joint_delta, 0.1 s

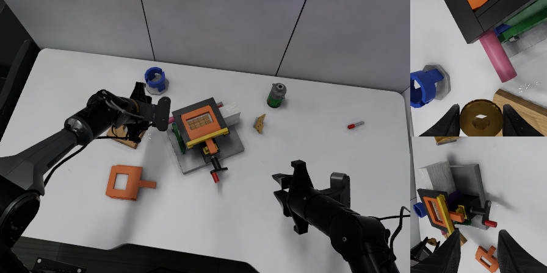R joints 16 70 -46 24 39 67, 284 -178 216, 48 39 -79, -77 -23 -59, 31. L joints -19 110 -78 7 34 68, 450 170 118, 43 -8 -90, -90 -1 -43, 36. Camera 101 -46 870, 38 6 -92, 16 -99 0

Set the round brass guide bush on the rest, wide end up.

R500500500500500500501 L532547431471608456464
